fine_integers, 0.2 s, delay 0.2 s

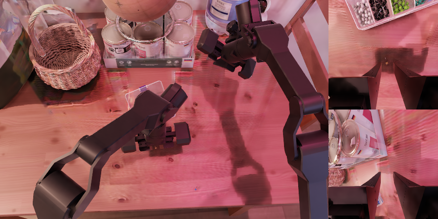R 573 -157 118, 40 41 -82, -24 -82 -52, 23. L 344 26 18, 1 0 -100, 9 -100 0, 23. Camera 53 17 788, 47 -2 -88, -5 -100 0
57328,-15709,11829,-25555,4768,-4593,2314,34372,2574,1790,-31356,-1357,-162,2272

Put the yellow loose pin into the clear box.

57321,-15710,11815,-25552,4774,-4594,2380,34358,2605,1025,-31339,-1338,-81,2350
